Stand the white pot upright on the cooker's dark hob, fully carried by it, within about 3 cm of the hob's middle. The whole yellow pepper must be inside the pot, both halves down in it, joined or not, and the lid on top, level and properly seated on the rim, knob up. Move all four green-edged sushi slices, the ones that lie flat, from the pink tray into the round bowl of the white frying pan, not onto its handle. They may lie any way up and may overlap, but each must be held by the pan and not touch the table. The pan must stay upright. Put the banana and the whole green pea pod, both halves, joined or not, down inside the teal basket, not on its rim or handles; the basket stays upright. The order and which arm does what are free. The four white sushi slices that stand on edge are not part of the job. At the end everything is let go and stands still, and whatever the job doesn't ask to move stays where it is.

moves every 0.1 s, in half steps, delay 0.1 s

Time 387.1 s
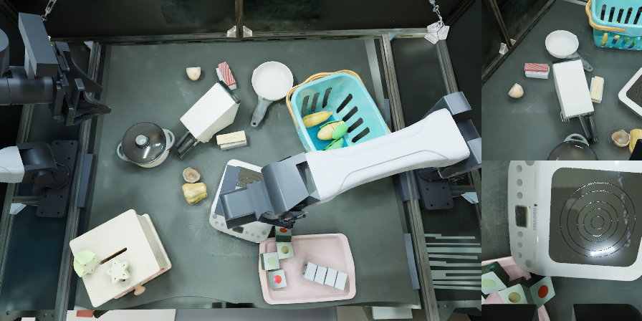C574 R519664264496600501527500596001 L428627320571559538545503411047

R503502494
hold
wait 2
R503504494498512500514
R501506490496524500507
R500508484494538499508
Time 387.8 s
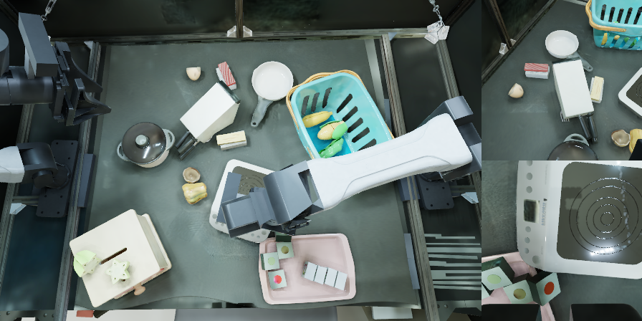C574 R520664262496600501527500596006 L428627320571559538545503411047

R496504479492548501500
R492500477489556505510
R490498477489560505500
R491492475489560507508
R487482474489560511506
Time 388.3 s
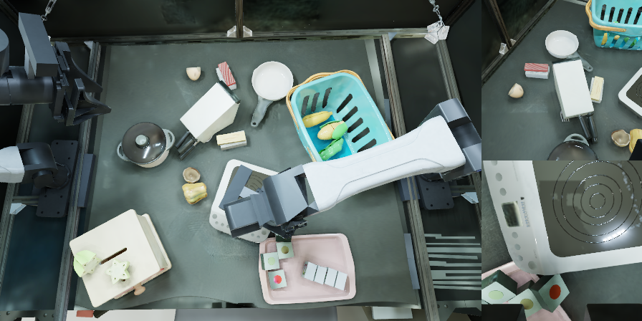C574 R520669260499600500552500586012 L428627320571559538545503411047

R487478472489560513508
R487472472489560513500
R487472472489560513508
R487474472489558513505
R489476475487558511508
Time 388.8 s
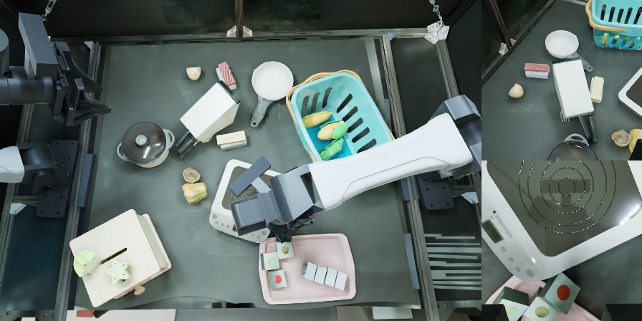C574 R520670257498600499578503563024 L428627320571559538545503411047

R489476473487558511500
R489476471487558511508
R489474469489556511505
R493474467489552511508
R495476469489550511505
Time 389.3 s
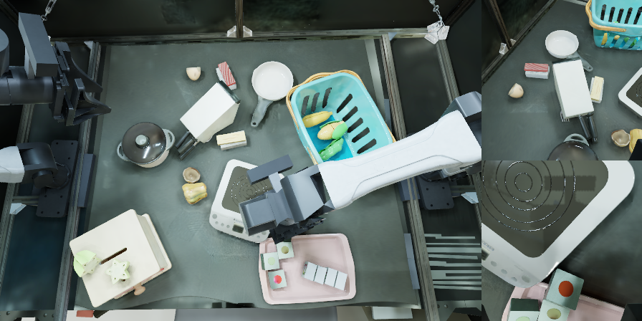C574 R520672254496600497594505533036 L428627320571559538545503411047

R497478472491548511508
R497478474491548509505
R492474479491536509500
R490474481493536511500
R490474483493536511500
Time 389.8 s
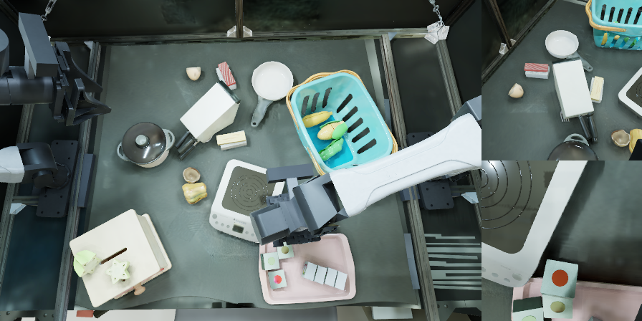C574 R521673251494600496600506508045 L428627320571559538545503411047

R494474483493528509500
R493472487495518510500
R491472491497510510500
R492472495497506510500
R494472495497504510500
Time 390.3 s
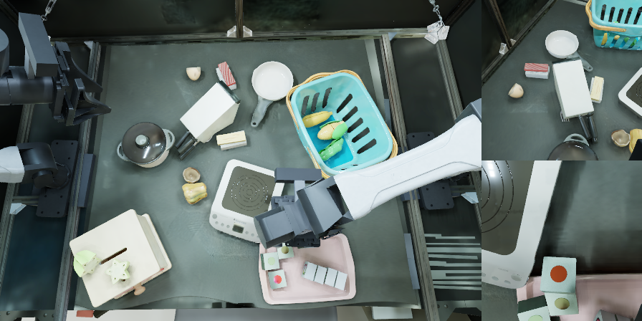C574 R521673249493600495600507495045 L428627320571559538545503411047

R497472494497504510500
R497476494497502508500
R498486496
hold
hold
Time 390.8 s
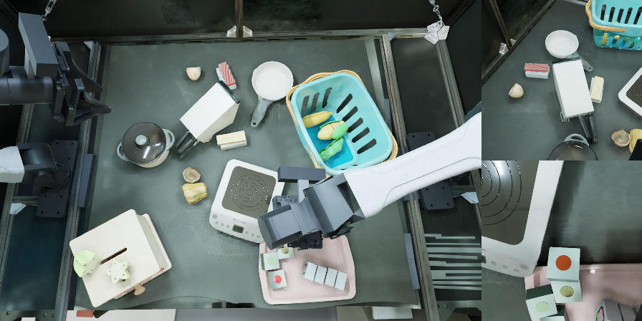C574 R520669248489599494599511493045 L428627320571559538545503411047

R502504502
R502504500
R502504502
R502504502
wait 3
R500508516507500489500
R499514532512500479500
R498534540515498475500
R500552542514498477500
R510548535512498481500
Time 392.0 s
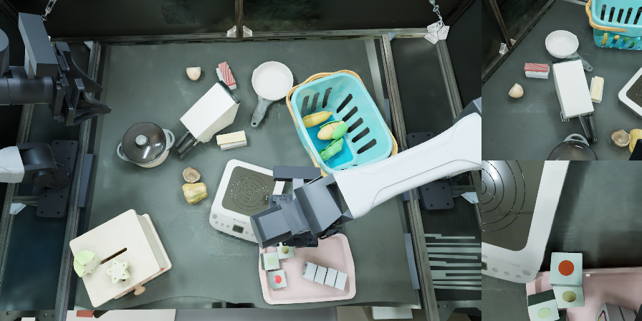C574 R519671251494600497600506493045 L428627320571559538545503411047

R512546521507496487500
R509542511505496492500
R507542509503496494500
R503544508503498494500
R497540506
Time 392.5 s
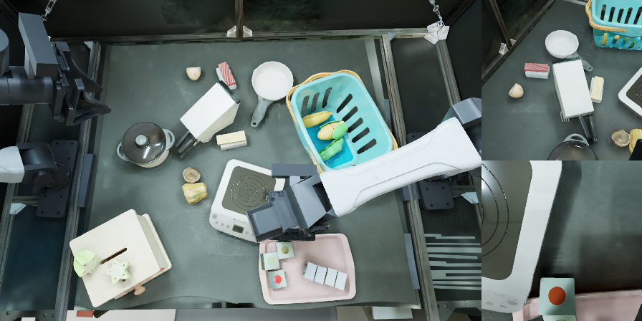C574 R521677254500600500600500494045 L428627320571559538545503411047

R496538504
R495532506
R497532506
R497534506
R499536506
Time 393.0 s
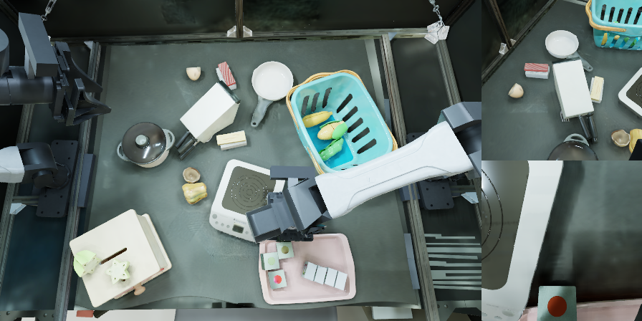C574 R521681254500600500600500494045 L428627320571559538545503411047

R499532506
R499526506
R497520506
R499518506
R499516506
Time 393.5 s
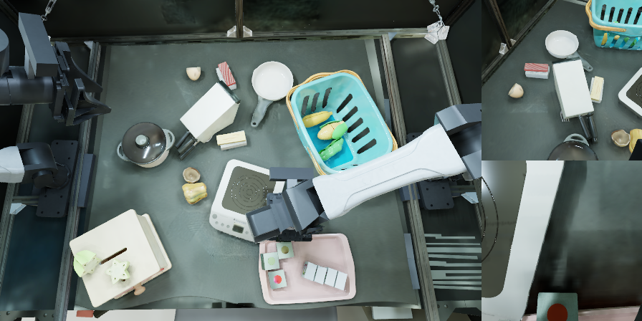C574 R521683254500600500600500494045 L428627320571559538545503411047

R500508504
hold
hold
hold
R498498500500500502493
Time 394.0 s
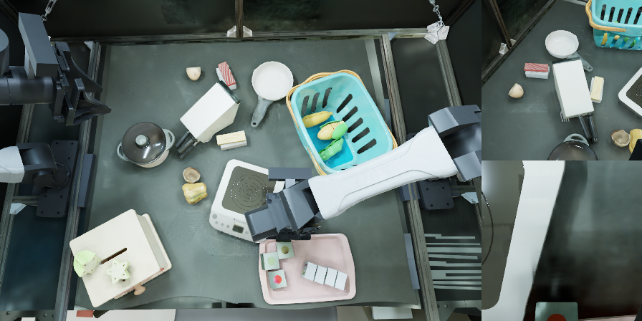C574 R521685254502600501600498494045 L428627320571559538545503411047

R498498500500500502493
R498498500500500500487
R500498500500500500487
R500498500500500500487
R500498500500500500487
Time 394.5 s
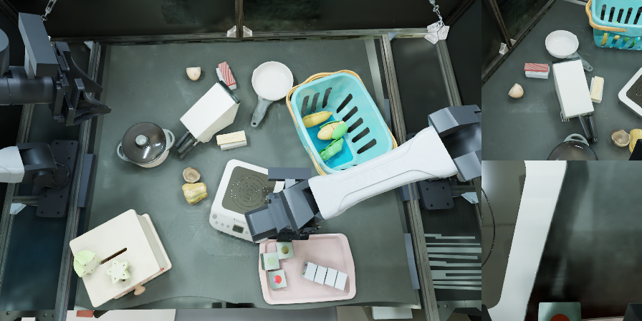C574 R520685254501600501600499495034 L428627320571559538545503411047

R500498500500500500487
R500498500500500500493
R500486500500500500493
R500474500500500500493
R500450500
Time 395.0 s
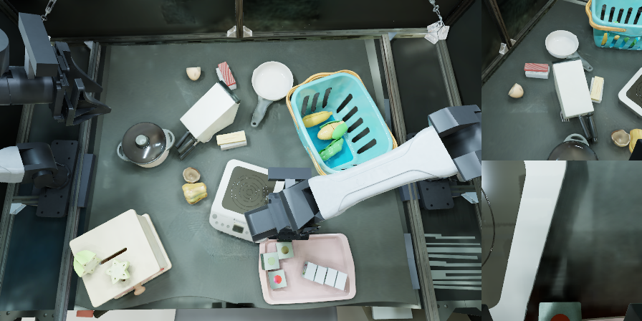C574 R521685254502600501600498495033 L428627320571559538545503411047

R500430500
R505414509504494502490
R512402517510488501490
R518398536514484501490
R521400552514482501490
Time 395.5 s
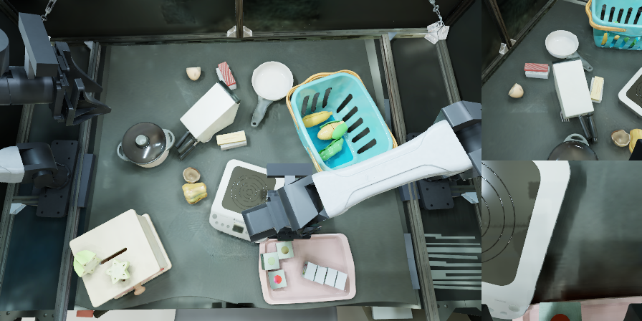C574 R520676255502600504600498498033 L428627320571559538545503411047

R525408565514484499490
R525414573514484499490
R521418572514484501490
R519418570512482503490
R517418572514482505490
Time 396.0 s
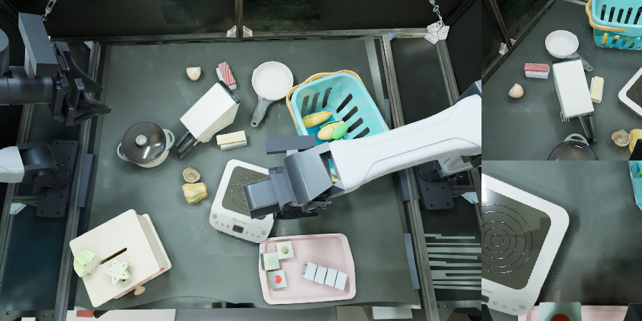C574 R521662267501599512600498506033 L428627320571559538545503411047

R515420574513480507490
R514424576515480508490
R514428576515478508490
R512432580515478508490
R512436582515478508490
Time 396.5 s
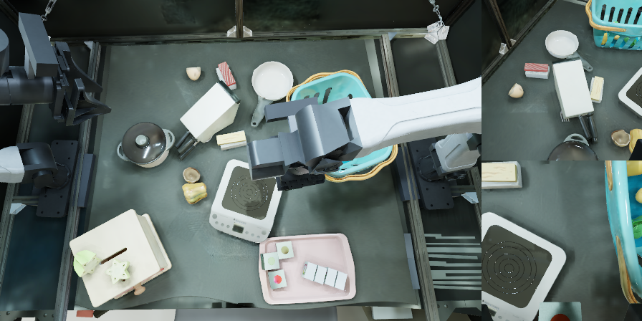C574 R522651282497598519599500515033 L428627320571559538545503411047

R511442584515478508490
R511446584515478508490
R509450585517478510490
R507454585517476512490
R501458587517476514490
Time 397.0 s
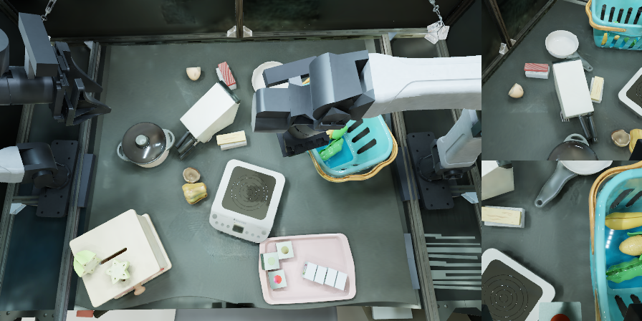C574 R523645298493596526597500526033 L428627320571559538545503411047

R499466588517478514490
R503480587517480512490
R503488587517480510490
R505494585517482508490
R503494585517482510490
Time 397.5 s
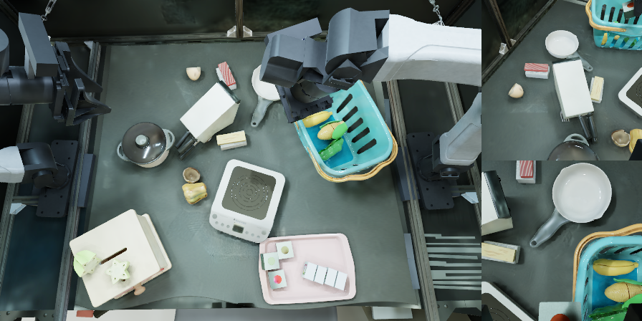C574 R524643316487593533594501535033 L428627320571559538545503411047

R503498585517484510490
R506500583515484510490
R498492556513486511490
R497494550511486511490
R494494544511486511490
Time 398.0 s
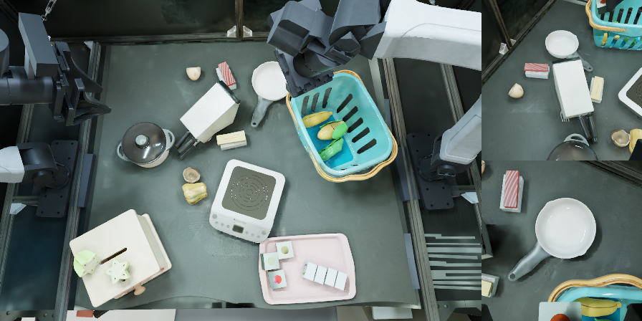C574 R527646332484591538592499540033 L428627320571559538545503411047

R495496544511486511490
R495492532507490511490
R495490528507492511490
R492488519505492511490
R494492517505492511490
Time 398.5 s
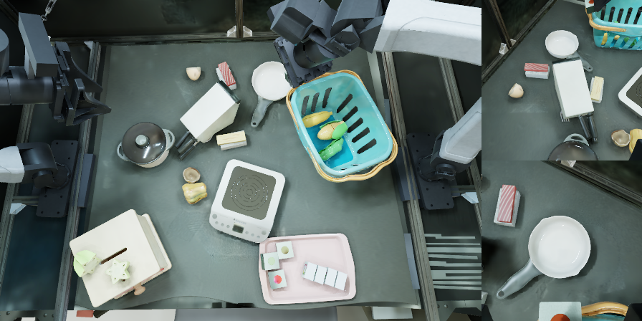C574 R527649340481589542589498545033 L428627320571559538545503411047

R496492516503492510490
R497492514503492508490
R495488514503494510490
R495488514505494511490
R497490512503494508490
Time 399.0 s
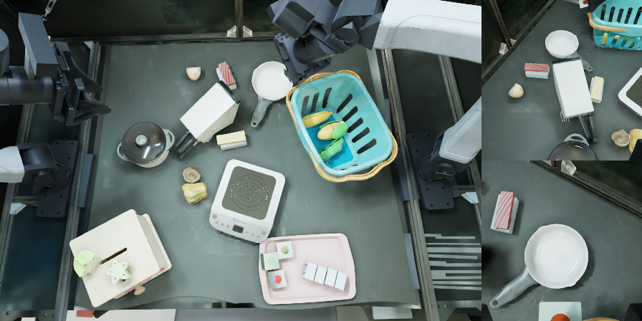C574 R527650344479588543588498547033 L428627320571559538545503411047

R497488506503494508490
R494484499501496508490
R494484495501496508490
R497484494501498508490
R496484496501498508490
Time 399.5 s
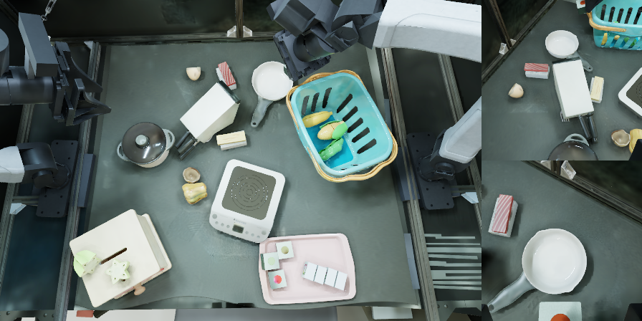C574 R527651346478587543587497549033 L428627320571559538545503411047

R496486496499498508490
R496490496
R498496498
hold
R502504500
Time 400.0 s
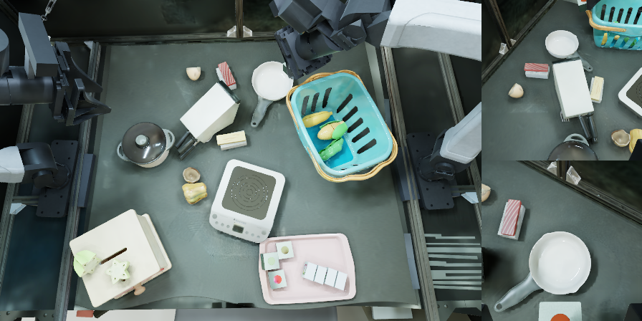C574 R526649345474586543587501550033 L428627320571559538545503411047

R502504500
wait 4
R490522517
R481542532
R471560547
R464578553
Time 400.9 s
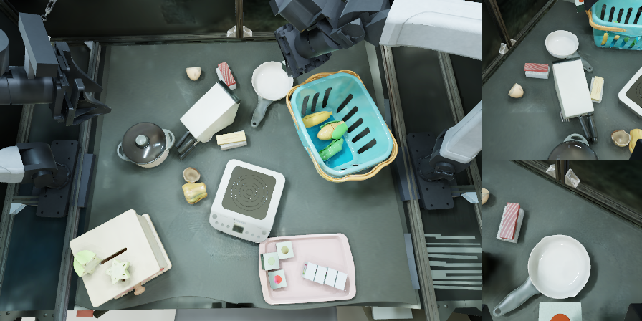C574 R526650348474586544587502549033 L428627320571559538545503411047

R461584550500498498490
R459580550
R459574548
R461576550
R465580545500498500490
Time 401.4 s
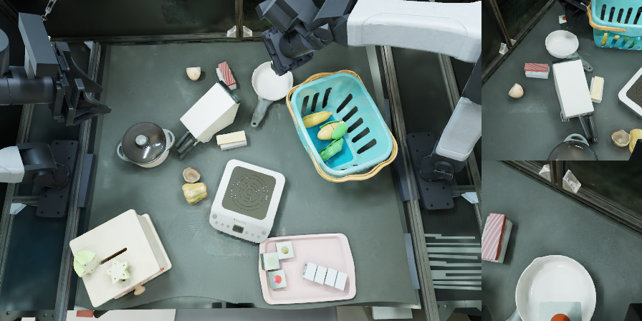C574 R521664357475587544588501548033 L428627320571559538545503411047

R468576539
R471558527
R476548518
R479542512
R485540509
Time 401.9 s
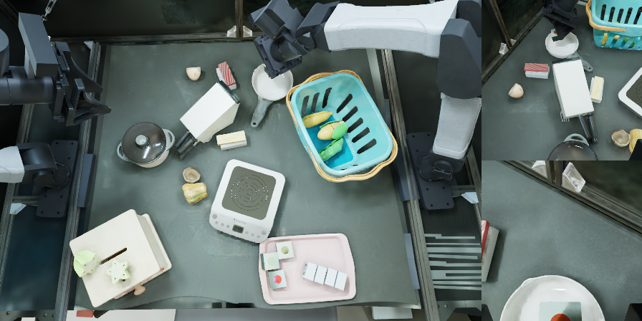C574 R517675363475587543587501549033 L428627320571559538545503411047

R491548505
R498550502
R500548500
R500542500
R498540500
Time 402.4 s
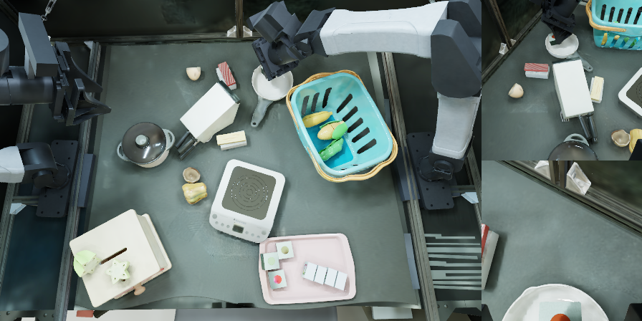C574 R516680364474586544587502549033 L428627320571559538545503411047

R498542500
R500544500
R502542498497500494490
R502536498497500494490
R502530498
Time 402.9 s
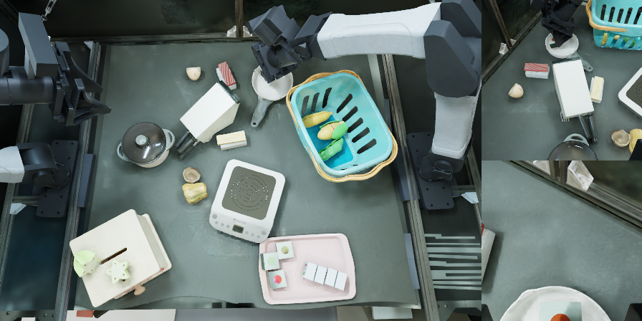C574 R516683364474586544587502549033 L428627320571559538545503411047

R500524498
R500522500
R500520500
R500512500
hold
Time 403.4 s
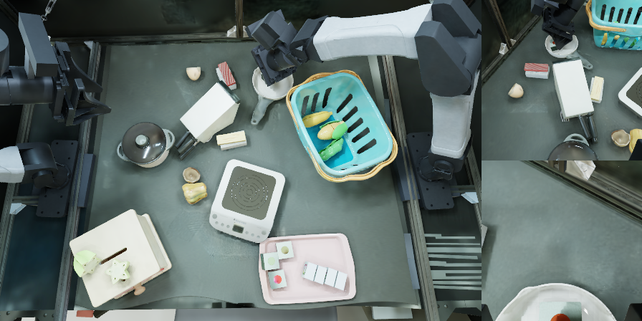C574 R516686363476587543587500549033 L428627320571559538545503411047

R498498502
R498498502
R498498502
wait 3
R498498500500500500515
R498498500500500500515
R498498500500500500512
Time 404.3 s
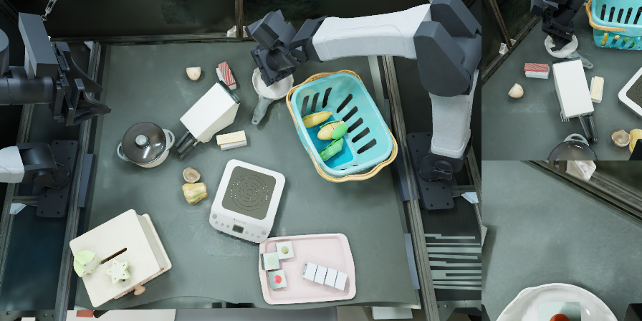C574 R516686364475587543587500549043 L428627320571559538545503411047

hold
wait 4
R502488498
R502478500
R504454498
R504432496
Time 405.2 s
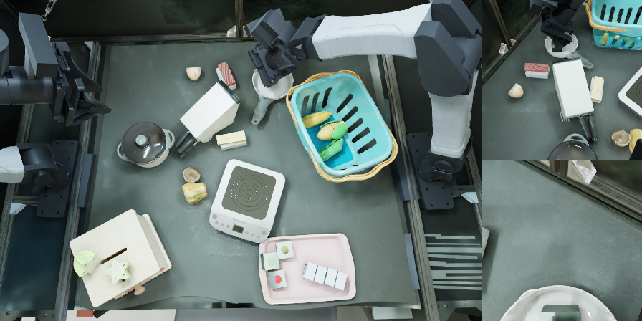C574 R515685364475587543587501549046 L428627320571559538545503411047

R507414487494502499500
R510396479492504499500
R510388465490506499500
R507386450488508501500
R500400438488510503500
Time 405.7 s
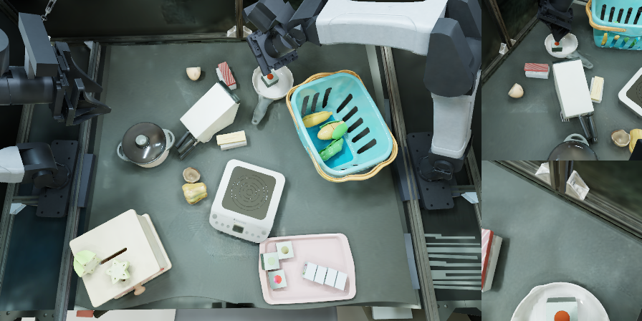C574 R515672364478588541588500547046 L428627320571559538545503411047

R492412423488510503500
R483428414488508503500
R479436411490508503500
R479446413490510503500
R479458415490512503500
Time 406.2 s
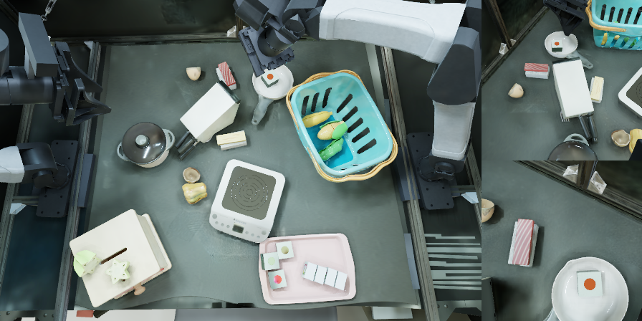C574 R509659351477590537589504545046 L428627320571559538545503411047

R483468416490512501500
R483478414490512499500
R487486412490512497505
R489492412490512497505
R493494413490512497500
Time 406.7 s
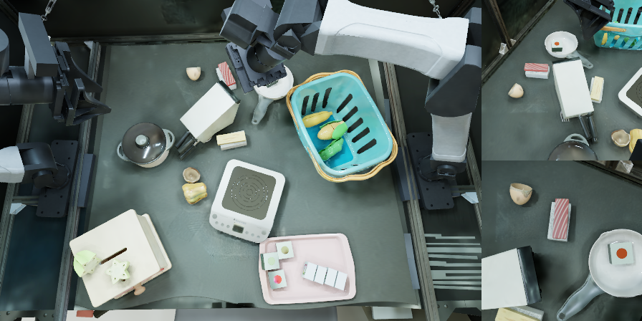C574 R502651335475591534590509542050 L428627320571559538545503411047

R495494413490512497500
R495492413490512499500
R497494413492512499500
R499496411492512499500
R501496412492512499500
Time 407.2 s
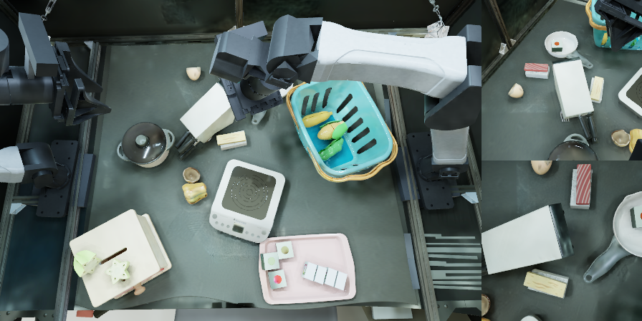C574 R499649318475592530591512539052 L428627320571559538545503411047

R503496412492512501500
R507496414492512501500
R511496415492512501500
R513496413492512501500
R517494413492512501500
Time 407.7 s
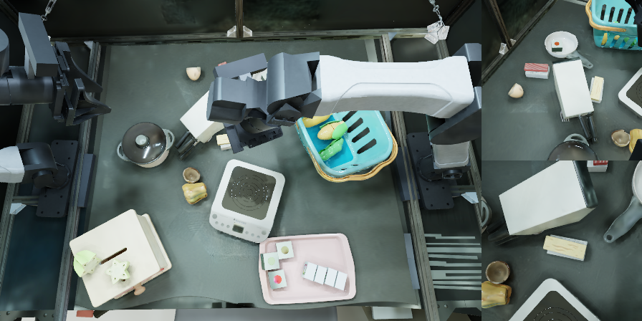C574 R498649300475593527592514536052 L428627320571559538545503411047

R521494414492512501500
R525494416492512501500
R527494416494512501500
R531494417494512501500
R533490417494512501500
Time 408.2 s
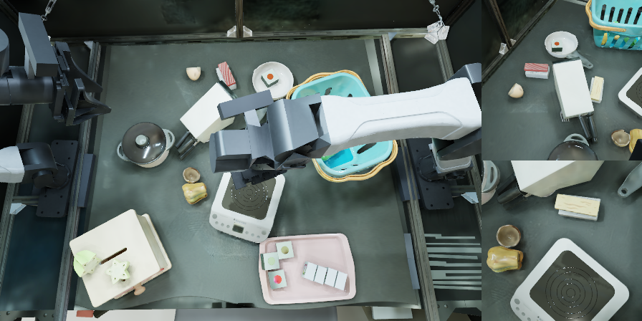C574 R500650282476594524593516533052 L428627320571559538545503411047

R534490419492512501500
R536488421492512503500
R538490423494512503505
R540490422492512503505
R538484422492510503500
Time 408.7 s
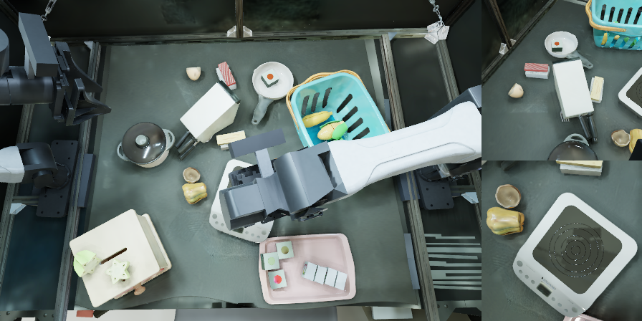C574 R504652265477595521594516530055 L428627320571559538545503411047

R536482421491510505500
R536482423492508503500
R536484421492508503500
R534486421492508503500
R530488419491508505500
